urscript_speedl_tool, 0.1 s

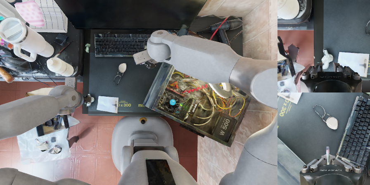R 52 837 202, -13 99 6, -34 -11 93, 8. L -260 895 10, 1 100 0, 100 -1 -1, 31. Camera 971, 2 100 5, 100 -2 0

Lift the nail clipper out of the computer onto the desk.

speedl(in_tool([0.061, -0.019, 0.130, -0.03, 0.04, -0.09]), a=5) # right
rq_move(255) # right
speedl(in_tool([0.000, 0.000, 0.000, 0.00, 0.00, 0.00]), a=5) # left
rq_move(175) # left
